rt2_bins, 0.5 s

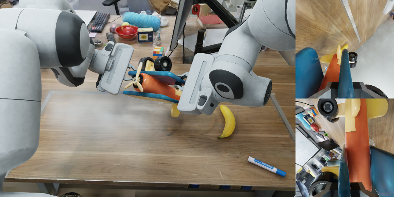R 525 -72 245, 60 74 -31, -72 32 -61, 13. L 647 88 185, -13 -94 -31, 72 -31 62, 15. Camera -151 19 736, 77 2 -64, 2 -100 0

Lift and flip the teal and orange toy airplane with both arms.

0 119 127 138 161 195 133 255 100 136 130 160 194 133 255
